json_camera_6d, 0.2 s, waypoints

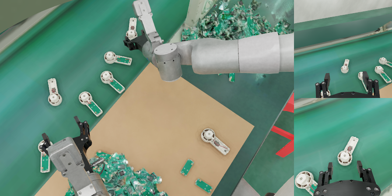R -37 -204 892, -36 -45 81, 90 -40 18, 53. L -191 75 607, -51 -67 54, 85 -48 22, 71. Camera 804, 0 -38 -92
{"right": {"position": [-0.037, -0.204, 0.892], "rotation": [-0.250, -0.793, -0.555, 0.897, -0.405, 0.175], "gripper": 0.053}, "left": {"position": [-0.191, 0.075, 0.607], "rotation": [-0.114, -0.569, -0.814, 0.851, -0.479, 0.216], "gripper": 0.071}}

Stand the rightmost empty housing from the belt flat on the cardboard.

{"right": {"position": [-0.045, -0.217, 0.907], "rotation": [-0.248, -0.793, -0.556, 0.898, -0.404, 0.174], "gripper": 0.053}, "left": {"position": [-0.191, 0.075, 0.607], "rotation": [-0.114, -0.569, -0.814, 0.851, -0.479, 0.216], "gripper": 0.071}}
